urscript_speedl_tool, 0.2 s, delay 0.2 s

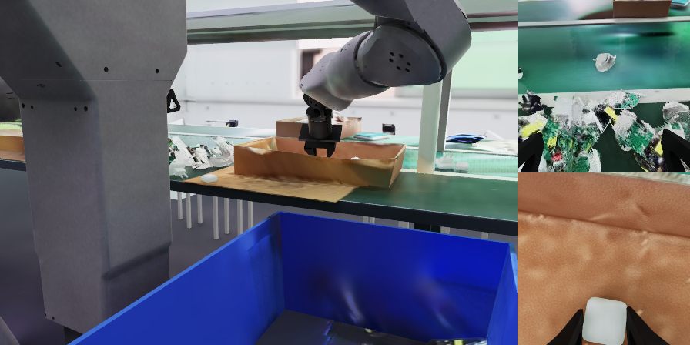R 167 200 1152, 13 85 51, 96 1 -27, 31. L -268 70 1264, 44 34 83, 88 3 -48, 89. Camera 231, 0 20 98, 100 0 0

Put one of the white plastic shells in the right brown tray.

speedl(in_tool([0.010, 0.009, -0.001, 0.04, -0.06, 0.00]), a=5) # right
rq_move(115) # right
speedl(in_tool([0.000, 0.000, 0.000, 0.00, 0.00, 0.00]), a=5) # left
rq_move(3) # left
